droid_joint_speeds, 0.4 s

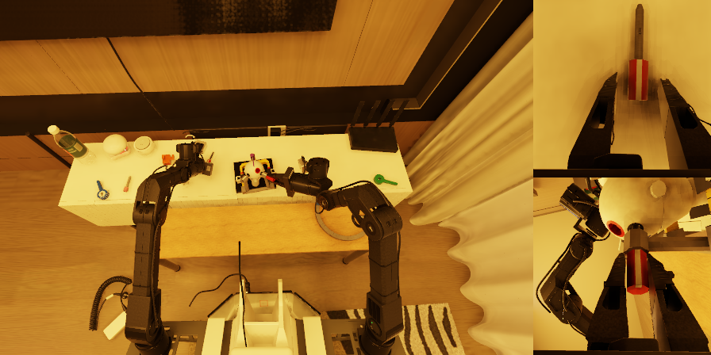R joints 24 108 -66 -37 37 69, 446 -34 157, 38 88 -30, -24 -22 -94, 15. L joints -8 126 -104 1 -3 11, 589 236 17, 61 -19 -77, -29 -96 1, 30. Camera 34 -14 982, 45 0 -89, -1 -100 0

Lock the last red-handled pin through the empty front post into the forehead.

[0.00, 0.00, 0.00, 0.00, 0.00, 0.00, 1.00, 0.00, 0.07, -0.10, 0.03, 0.00, 0.01, 1.00]
